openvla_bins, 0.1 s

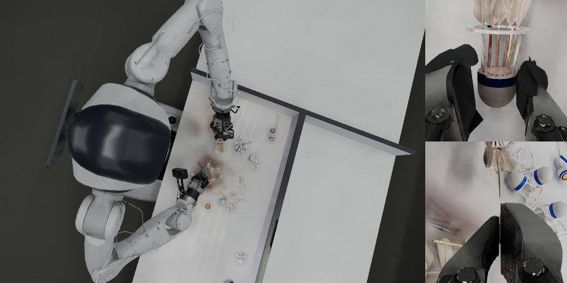R -27 120 1350, 45 -79 41, 71 4 -70, 0. L 36 -21 1410, -4 78 62, -100 -3 -2, 24. Camera 1462, 0 -10 -100

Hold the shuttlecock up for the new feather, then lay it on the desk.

129 127 129 124 141 123 0 128 128 128 128 128 128 37
